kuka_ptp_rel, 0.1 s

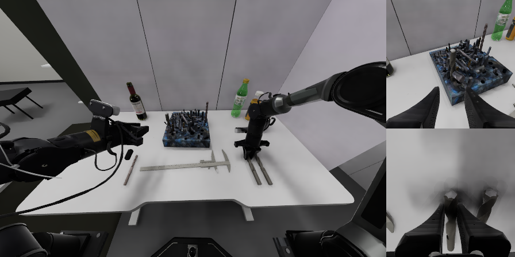R joints 8 120 -68 0 60 5, 295 -266 17, -29 -1 -96, 2 -100 0, 16. L joints -26 65 -21 -2 -15 3, 293 169 202, 82 -38 -43, -43 -90 -1, 32. Camera 17 -11 456, 73 0 -68, 0 -100 0

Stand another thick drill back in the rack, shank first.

R: PTP_REL {A1 1.15, A2 -4.27, A3 0.51, A4 0.02, A5 -0.55, A6 -0.11}
R: GRIP(0.0)
L: GRIP(31.8)
